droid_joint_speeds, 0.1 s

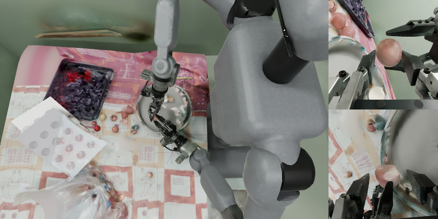R joints -159 -38 85 123 161 16 29, 307 -36 130, 17 45 -88, -40 -78 -48, 61. L joints 61 -47 43 -94 -88 -37 24, 302 -29 125, 71 -70 -1, -35 -36 87, 39. Camera 261 208 1064, 0 -29 -96, -100 1 0

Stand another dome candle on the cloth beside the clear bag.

[0.43, 0.43, -0.11, 0.24, -0.25, -0.65, 0.16, 0.29, 0.00, 0.00, 0.00, 0.00, 0.00, 0.00, 0.00, 1.00]
